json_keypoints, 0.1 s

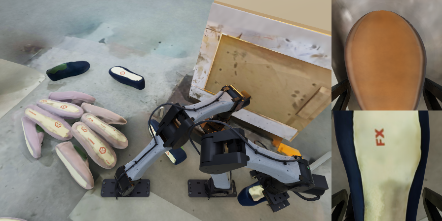R -23 -354 77, 3 -1 -100, -94 -35 -2, 97. L 247 -206 76, 3 7 -100, 78 -63 -2, 93. Camera -181 27 849, 56 -1 -83, 0 -100 2
{"right": {"points": [-26.1, -352.5, 197.0, 32.3, -333.7, 78.4, -77.4, -374.4, 75.7]}, "left": {"points": [243.0, -214.4, 195.6, 291.0, -240.9, 74.9, 203.1, -170.2, 77.1]}}

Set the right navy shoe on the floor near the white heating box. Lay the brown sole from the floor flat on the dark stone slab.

{"right": {"points": [-28.7, -360.5, 248.6, 29.9, -346.4, 129.1, -80.8, -387.7, 128.4]}, "left": {"points": [238.2, -213.0, 232.9, 286.1, -239.5, 111.9, 197.9, -167.7, 114.8]}}
